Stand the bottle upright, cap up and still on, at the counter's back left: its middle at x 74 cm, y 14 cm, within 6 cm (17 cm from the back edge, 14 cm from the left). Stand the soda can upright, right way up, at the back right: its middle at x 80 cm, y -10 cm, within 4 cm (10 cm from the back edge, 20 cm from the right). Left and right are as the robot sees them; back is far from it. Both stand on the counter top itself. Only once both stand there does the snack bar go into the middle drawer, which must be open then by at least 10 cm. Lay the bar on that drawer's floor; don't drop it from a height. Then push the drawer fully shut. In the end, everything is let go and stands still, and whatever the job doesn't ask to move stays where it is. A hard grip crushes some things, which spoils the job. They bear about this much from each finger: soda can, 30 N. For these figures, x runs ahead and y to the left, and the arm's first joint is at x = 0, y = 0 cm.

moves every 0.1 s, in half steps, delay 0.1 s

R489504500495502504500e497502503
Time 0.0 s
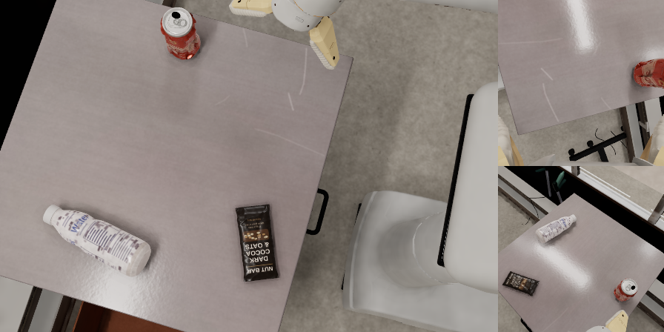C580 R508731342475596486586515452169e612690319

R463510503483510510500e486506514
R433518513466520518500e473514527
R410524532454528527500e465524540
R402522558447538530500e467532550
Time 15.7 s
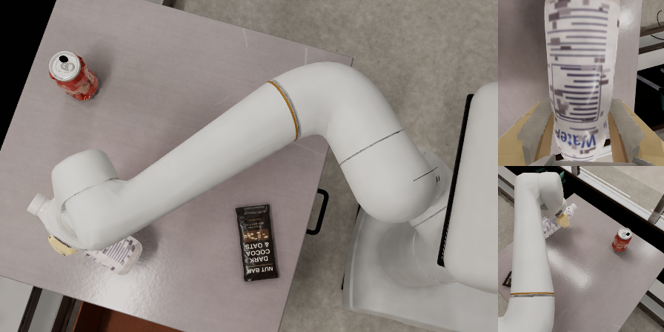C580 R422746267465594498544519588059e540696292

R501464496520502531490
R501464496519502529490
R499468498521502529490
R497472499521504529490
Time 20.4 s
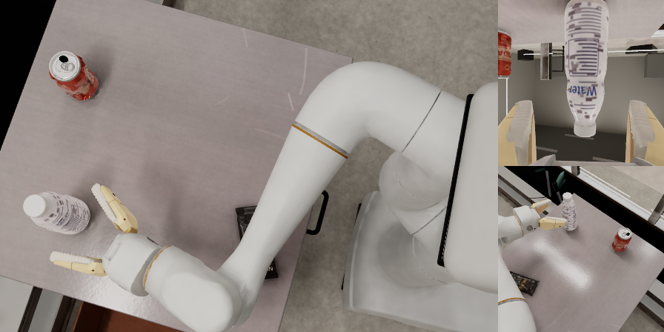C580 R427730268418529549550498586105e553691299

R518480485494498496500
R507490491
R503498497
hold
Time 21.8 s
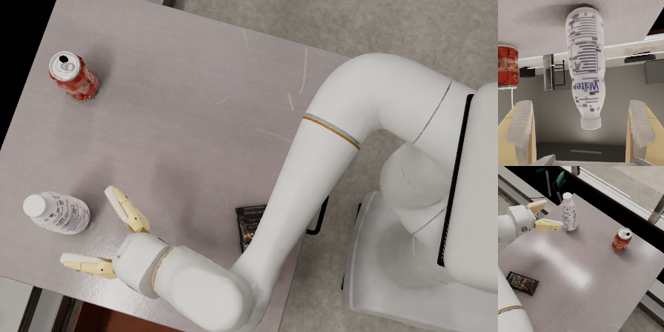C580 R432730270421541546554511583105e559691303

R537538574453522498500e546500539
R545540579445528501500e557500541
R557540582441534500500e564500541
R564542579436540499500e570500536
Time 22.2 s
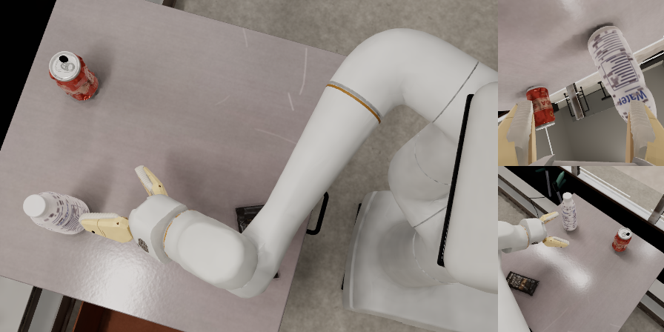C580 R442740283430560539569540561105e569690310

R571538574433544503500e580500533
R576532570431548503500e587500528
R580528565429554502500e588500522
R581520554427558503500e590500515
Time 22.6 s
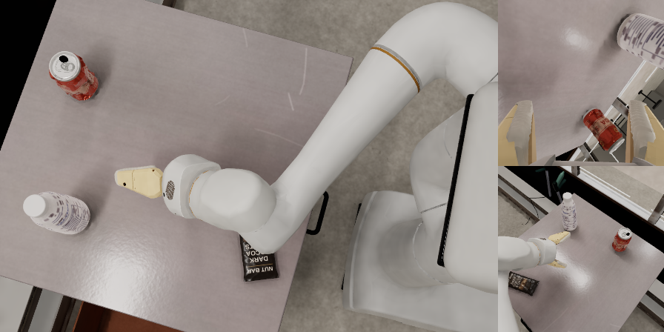C580 R457748292440576524580560507105e584690316

R579516544429558502500e589500506
R575508533430558501500e589502498
R571498526433560503500e585502493
R563494522435558502500e581500488
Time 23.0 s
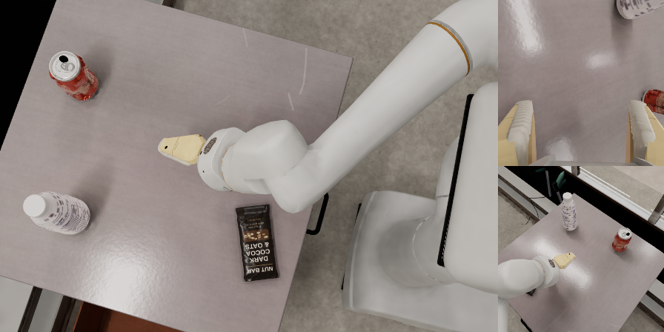C580 R473749294445583504569548446105e600689316

R555488517439554503500e574500482
R546480509446550502500e565500479
R538478506451546500500e554500479
R529480504458540500500e546500479
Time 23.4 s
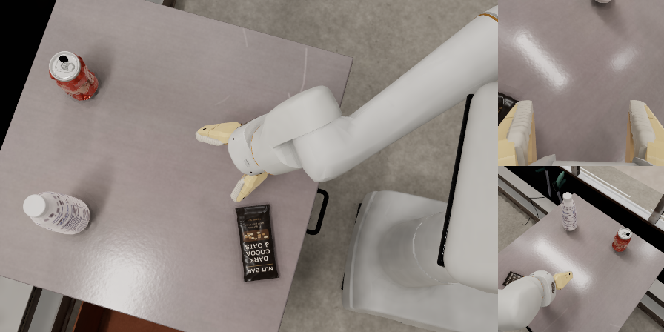C580 R482746292444582491546522414105e612689313

R521482505467530501500e536500483
R515484505475522502500e527500486
R508490506485514501500e516502492
R503496508496506499500e506502498
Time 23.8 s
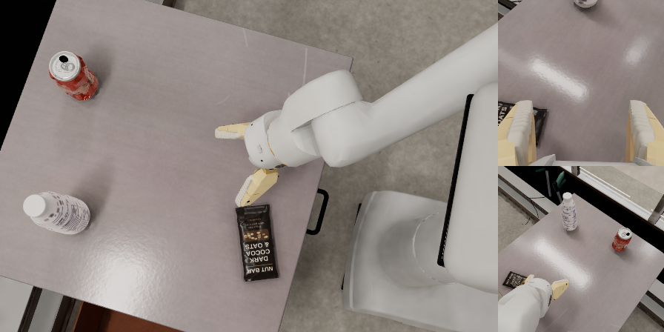C580 R486743291441579483528501404105e619689309

R500500511
R498500507
R498500507
R498500507
R498500505
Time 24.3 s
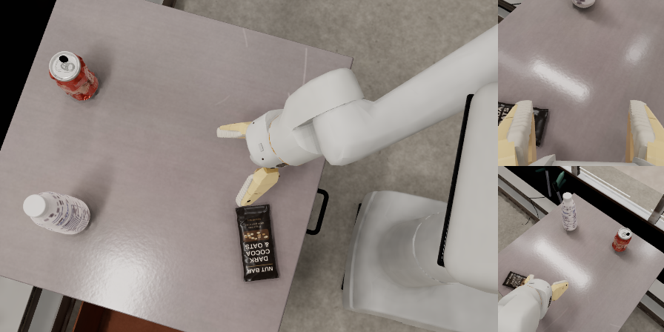C580 R486743291441579484527500404105e620689309

hold
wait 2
R521502499498490501495
R544506497497480503495
R562510501499476503489
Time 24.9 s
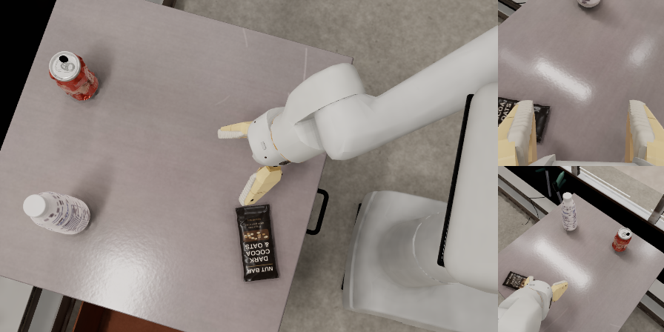C580 R490743291442578477535499406101e623689307

R569510503499474503491
R570510500497472503488
R569510503499472503492
R570512505499474503488
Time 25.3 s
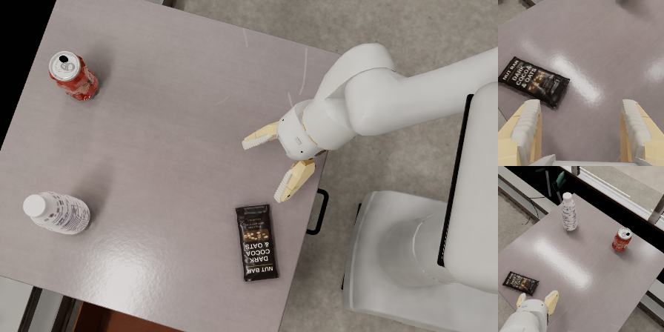C580 R504745289447576463556499417086e633688298

R571512502497474503491
R573514503497472503488
R571512502498472501492
R568514501498474501488
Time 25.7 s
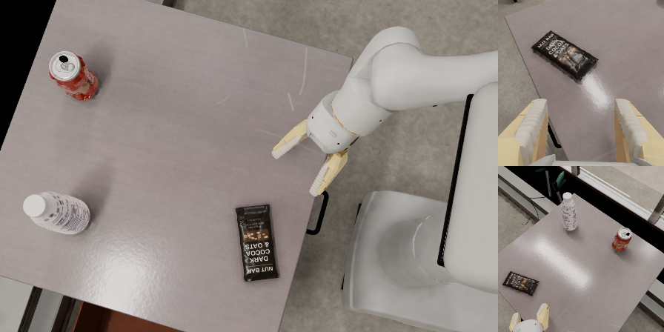C580 R518748289455574450574499432071e639687291

R568514499497472503492
R566520502497474503489
R564522501497474503492
R559530500497476503490
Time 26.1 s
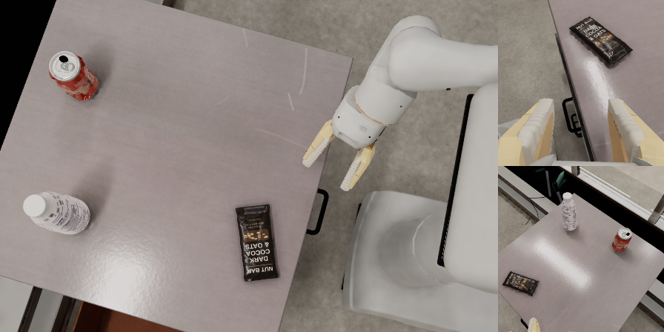C580 R532751289465572440587500450056e642687287

R556536501498478505493
R553546505496480506492
R549550506496482506494
R541556507496484506494
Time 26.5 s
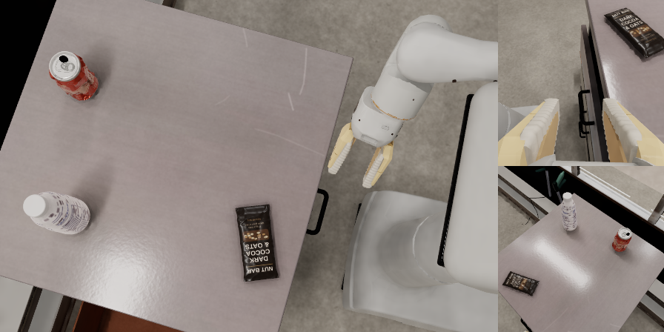C580 R542760289472569434594504465045e643687287

R534560507496488506500
R524566508494492506500
R517568507494494508500
R513570506494498508500
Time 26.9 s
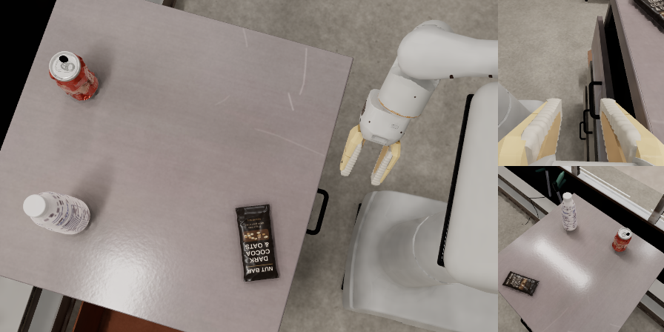C580 R547772291473566430596510472042e642688291

R509570507494500506500
R507570508494498506500
R506570506494498508500
R506570506494500508500
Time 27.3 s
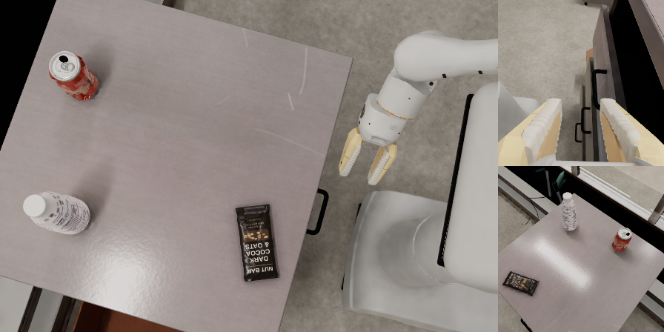C580 R548785293470563428595514473042e641690299

R506570506494500506500
R506570506494500506495
R506572504494500508495
R505570502495498510500
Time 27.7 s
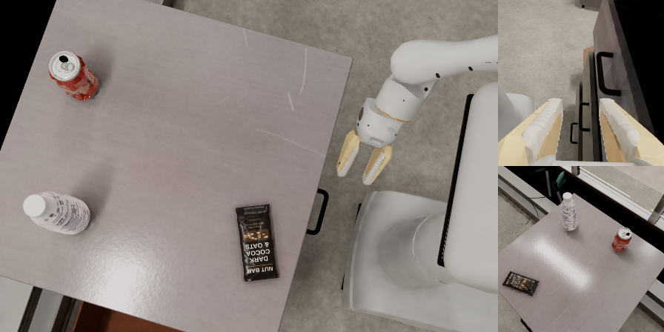C580 R549800295466558426594521473037e639697313

R505570502495498510500
R500572500496500512500
R499572498497500514500
R498570494499500515500
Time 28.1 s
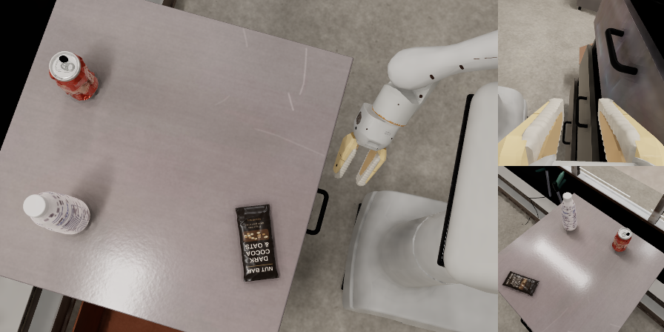C580 R549813296462555426592528473037e639704325

R495570493500500517500
R494570489500498519500
R493568487501500521500
R491566486501500521500
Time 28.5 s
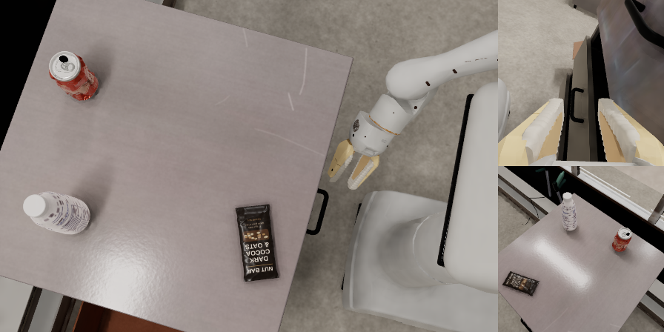C580 R547827296455551427587542475037e641718338

R490566484502500523500
R487566481504500524500
R487566481504500524500
R487564481502500525500
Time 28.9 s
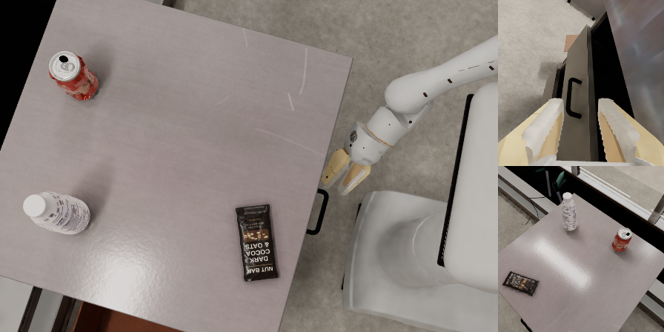C580 R544842293446545429578560479037e645739351

R483564483502502525500
R480564480502502525495
R479560478502500523495
R486536486500502513500
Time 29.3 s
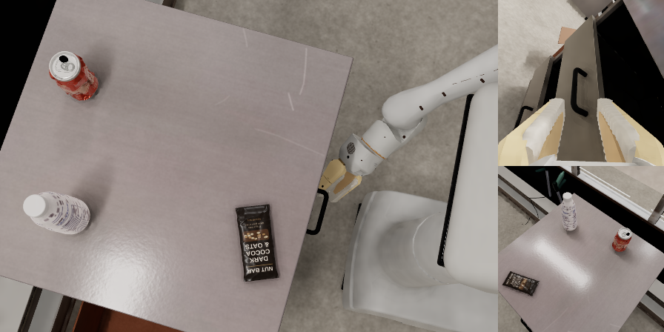C580 R541855290439538431566573482033e648760358

R485528482498502507500
R479526478502500506500
R479522478500500506500
R481514477
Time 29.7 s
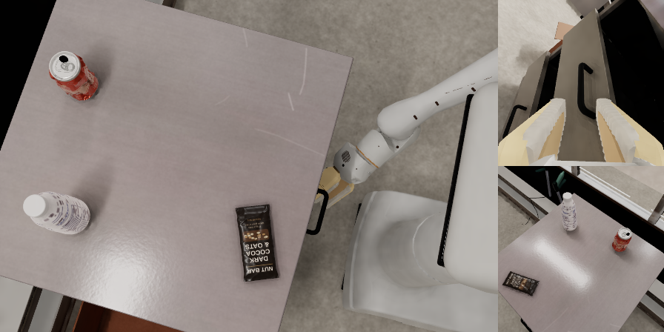C580 R538861287436536432562576482033e647772361

R483510481
R484506480
R490504484
R493502486
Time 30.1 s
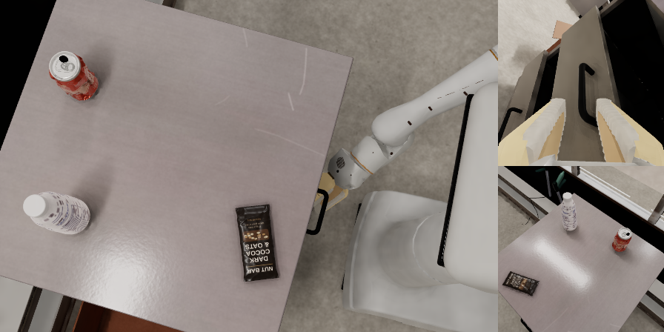C580 R535862285436535432561577481033e644776363

R493502487
R493502487
R493502487
R491502486
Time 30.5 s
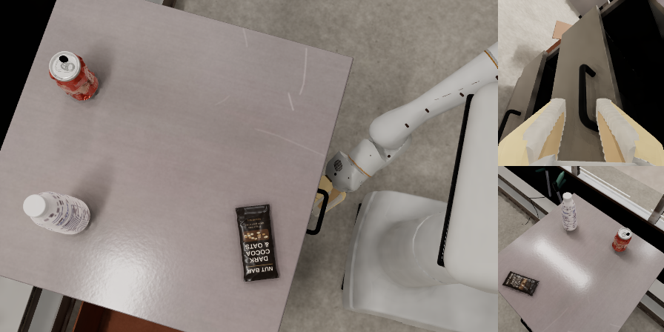C580 R533863283436535432562577481033e642778364

R493502486
R497500491
R500498494
R499498496
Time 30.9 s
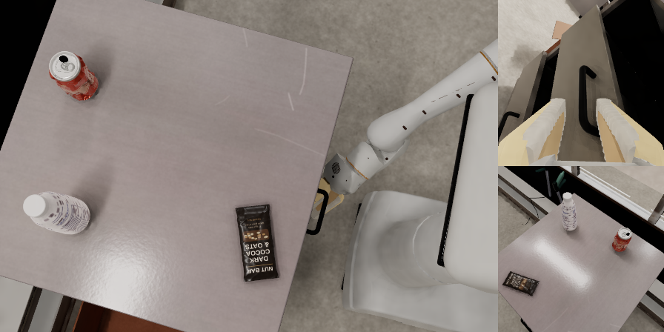C580 R532864282436535432562577481033e641779365

R499498496
R499498496
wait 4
R499500498500500500468
R499502496500500500468
